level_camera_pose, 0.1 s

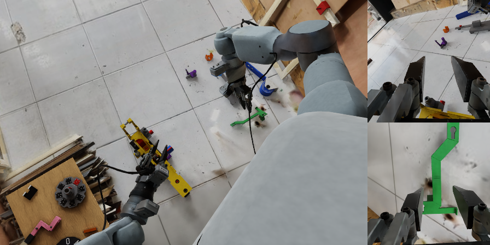R 254 1120 435, 35 76 -54, -41 65 64, 37. L -70 920 234, 27 30 92, 77 50 -39, 31. Camera 1181, 0 95 32, 100 0 0
R563780359535576446459565564037 L482730308527530592577550461031

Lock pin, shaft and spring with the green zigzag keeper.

R565780359535576446460564565036
